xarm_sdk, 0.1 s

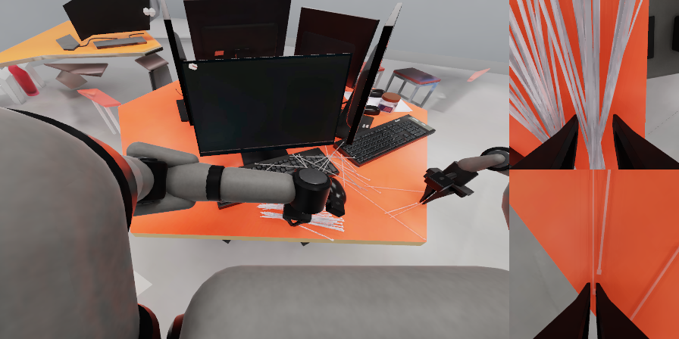R 411 -456 13, -13 31 -94, 92 39 0, 5. L 346 -45 19, 0 0 -100, -98 19 0, 32. Base. Camera 64 61 509, 70 1 -72, 1 -100 -1
right.set_servo_cartesian([411.2, -456.1, 13.4, -180.0, -20.0, 113.1])
right.set_gripper_position(47)
left.set_servo_cartesian([346.4, -44.8, 18.6, 179.9, 0.1, -101.2])
left.set_gripper_position(304)
base.move(0.0, 0.0, 0.0)

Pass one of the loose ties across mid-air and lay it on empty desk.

right.set_servo_cartesian([412.7, -455.5, 12.6, -180.5, -20.2, 113.1])
right.set_gripper_position(0)
left.set_servo_cartesian([346.5, -44.7, 18.6, 179.9, 0.0, -101.1])
left.set_gripper_position(306)
base.move(0.0, 0.1, 0.0)
